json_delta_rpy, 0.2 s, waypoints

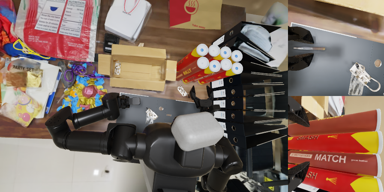R 372 -229 215, 95 15 -28, 16 -99 0, 92. L 186 223 28, 5 -31 -95, -98 -18 1, 25. Camera 150 249 1158, 9 -12 -99, 15 -98 13

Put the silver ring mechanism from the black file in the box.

{"left": {"position": {"x": -0.9, "y": -6.6, "z": 28.0}, "rotation": {"roll": -0.7, "pitch": 0.5, "yaw": -1.0}}}
